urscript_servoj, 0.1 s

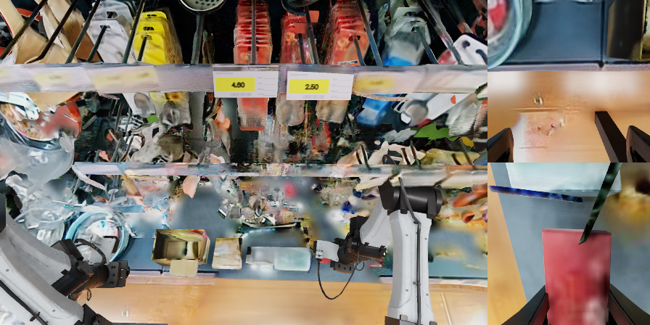R joints -11 174 61 24 -13 -92, 246 -286 75, 5 22 -97, 99 -15 2, 36. L joints 42 136 21 36 10 41, 170 395 235, 25 -1 -97, 1 -100 1, 76. Camera 48 -5 1131, 48 3 -88, 2 -100 -2
servoj([-0.1885, 3.0393, 1.0569, 0.4201, -0.2316, -1.6096]) # right
rq_move(163) # right
servoj([0.7417, 2.3682, 0.3620, 0.6198, 0.1712, 0.7187]) # left
rq_move(59) # left

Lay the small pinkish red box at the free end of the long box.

servoj([-0.2317, 3.1419, 1.1627, 0.3412, -0.2553, -1.7982]) # right
rq_move(255) # right
rq_move(58) # left
